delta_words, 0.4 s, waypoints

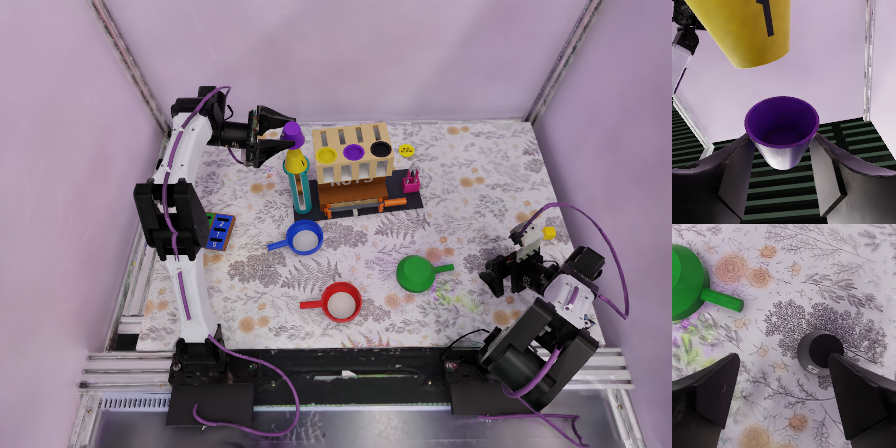R 365 889 398, -44 53 72, 87 4 50, 80. L -115 660 615, 97 23 4, 1 -23 97, 47. Camera 967, -2 86 50, 100 2 0

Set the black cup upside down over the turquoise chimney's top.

R right 43 up 5 away 10 tipaway 1 ccw 4 tipright 3 close 1 L right 6 down 12 away 4 tipaway 9 cw 2 tipleft 8 close 11
